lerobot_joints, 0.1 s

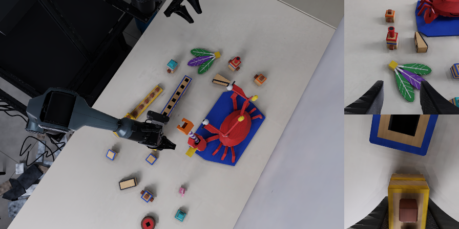R joints 26 121 -73 2 48 -81, 345 -148 20, 0 1 -100, 97 25 0, 31. L joints -6 38 -26 -5 31 5, 232 279 203, 77 -7 -63, -10 -99 -1, 41. Camera 453 -195 964, -12 18 -98, 84 55 0
{"right_j1.pos": 26.5, "right_j2.pos": 120.8, "right_j3.pos": -73.3, "right_j4.pos": 2.4, "right_j5.pos": 48.0, "right_j6.pos": -81.4, "right_grip.pos": 31, "left_j1.pos": -5.7, "left_j2.pos": 37.9, "left_j3.pos": -25.7, "left_j4.pos": -4.8, "left_j5.pos": 30.6, "left_j6.pos": 5.3, "left_grip.pos": 41}

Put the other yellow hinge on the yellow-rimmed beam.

{"right_j1.pos": 26.8, "right_j2.pos": 118.0, "right_j3.pos": -74.4, "right_j4.pos": 2.3, "right_j5.pos": 52.5, "right_j6.pos": -80.9, "right_grip.pos": 0, "left_j1.pos": -5.7, "left_j2.pos": 37.9, "left_j3.pos": -25.7, "left_j4.pos": -4.8, "left_j5.pos": 30.6, "left_j6.pos": 5.3, "left_grip.pos": 42}
